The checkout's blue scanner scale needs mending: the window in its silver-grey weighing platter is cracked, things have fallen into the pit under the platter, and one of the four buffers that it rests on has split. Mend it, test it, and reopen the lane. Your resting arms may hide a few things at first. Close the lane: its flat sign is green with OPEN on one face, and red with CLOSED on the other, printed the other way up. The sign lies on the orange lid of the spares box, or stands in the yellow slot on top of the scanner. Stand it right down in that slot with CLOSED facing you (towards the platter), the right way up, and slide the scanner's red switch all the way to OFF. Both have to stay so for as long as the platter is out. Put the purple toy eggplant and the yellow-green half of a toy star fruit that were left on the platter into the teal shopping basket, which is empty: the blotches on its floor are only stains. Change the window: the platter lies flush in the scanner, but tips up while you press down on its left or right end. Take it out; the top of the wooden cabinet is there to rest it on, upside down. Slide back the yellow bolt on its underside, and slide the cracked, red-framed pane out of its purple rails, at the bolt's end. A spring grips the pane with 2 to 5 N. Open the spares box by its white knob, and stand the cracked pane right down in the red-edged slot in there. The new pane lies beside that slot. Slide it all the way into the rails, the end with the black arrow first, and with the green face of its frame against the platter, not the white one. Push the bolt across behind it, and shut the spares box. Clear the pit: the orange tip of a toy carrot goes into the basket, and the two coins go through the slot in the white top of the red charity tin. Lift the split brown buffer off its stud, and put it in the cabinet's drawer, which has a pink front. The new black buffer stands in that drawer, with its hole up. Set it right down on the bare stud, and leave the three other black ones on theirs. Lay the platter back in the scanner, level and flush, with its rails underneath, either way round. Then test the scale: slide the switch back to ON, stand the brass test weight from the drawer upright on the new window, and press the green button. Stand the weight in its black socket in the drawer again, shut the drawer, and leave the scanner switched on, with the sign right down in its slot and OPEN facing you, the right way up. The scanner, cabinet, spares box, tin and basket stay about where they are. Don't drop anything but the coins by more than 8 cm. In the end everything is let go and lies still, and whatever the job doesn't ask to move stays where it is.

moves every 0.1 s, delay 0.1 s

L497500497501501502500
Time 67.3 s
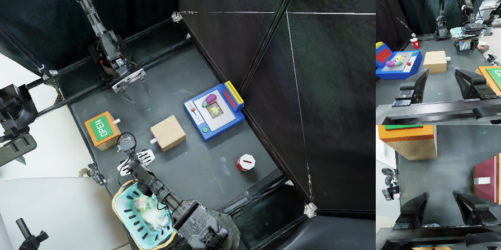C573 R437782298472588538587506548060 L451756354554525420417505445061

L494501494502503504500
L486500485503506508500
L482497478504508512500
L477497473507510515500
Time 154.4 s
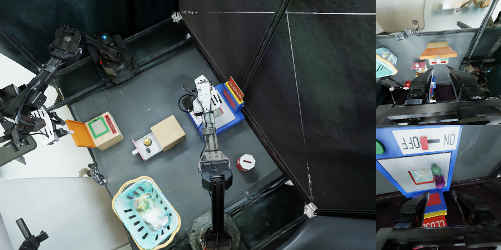C573 R527766366522594527455485588060 L382739322520597511453500588034

R505522509499509500500
R503519507499505500500
R505516506
R504515505
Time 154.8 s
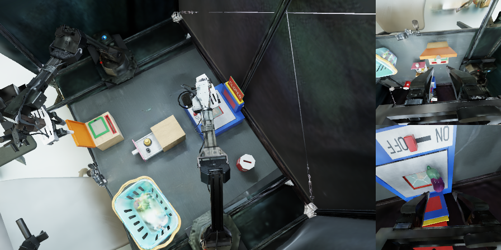C573 R527771368524594524464485592060 L382739322520597511453500588034

R504515505
R505515505
R505513504
R506512504
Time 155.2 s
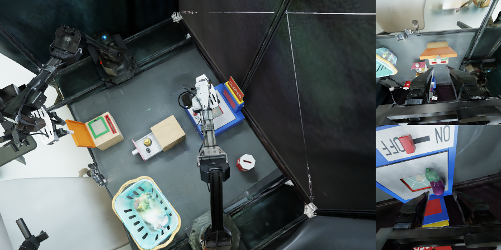C573 R527774369524594524463486592060 L382739322520597511453500588034

R506513503
R506512503
R507511502
R507510501
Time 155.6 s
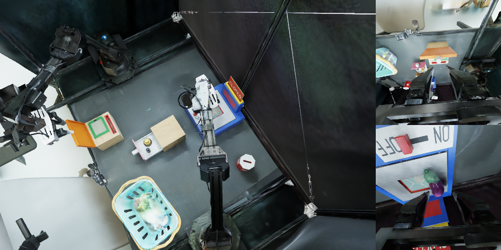C573 R527775369524594525463485592060 L382739322520597511453500588034

R507509501
R507509501499502499494
R507509501499502499494
R505506501500502500488
R503502501501501500488
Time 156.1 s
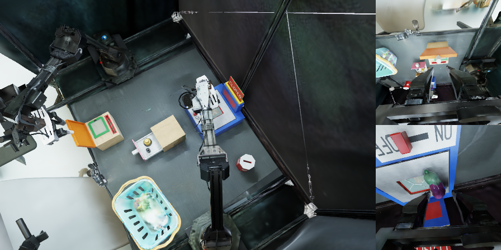C573 R528777369525594524464486592052 L382739322520597511453500588034

R501501501500500500488
R500502499500500500488
R498501499500500500488
R500501499500500500488
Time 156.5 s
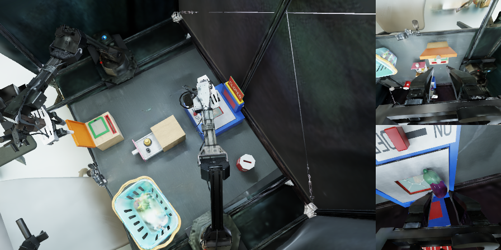C573 R529777370525594524465485592036 L382739322520597511453500588034

R499500499500500500488
R499500499499500500488
R499499499500500500488
R499500499500500500488
